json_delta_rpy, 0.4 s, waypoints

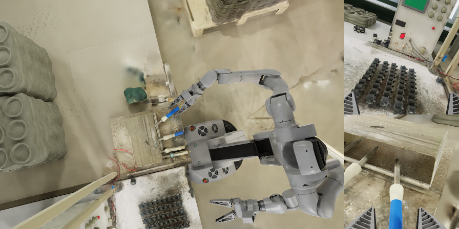R 448 -367 62, 76 36 -54, 43 -90 0, 55. L 364 253 184, 95 -1 -33, 10 -94 32, 119. Camera 523 -195 1444, -4 -11 -99, -97 23 2

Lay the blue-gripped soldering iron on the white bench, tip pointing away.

{"right": {"position": {"x": 34.4, "y": 19.5, "z": -37.1}, "rotation": {"roll": -0.6, "pitch": 2.2, "yaw": 0.4}}}
